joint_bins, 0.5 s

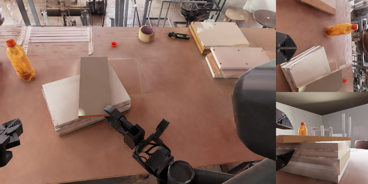R joints 2 -9 52 -88 -97 -30 17, 437 68 83, 92 39 0, 0 0 -100, 45. L joints 15 33 31 -141 30 71 -26, 431 339 191, 74 -27 -61, -35 -94 0, 0. Camera 76 189 728, 50 -33 -80, -42 -90 11

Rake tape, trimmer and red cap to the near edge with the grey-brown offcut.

119 124 141 129 118 115 129 0 128 128 128 128 128 128 128 0
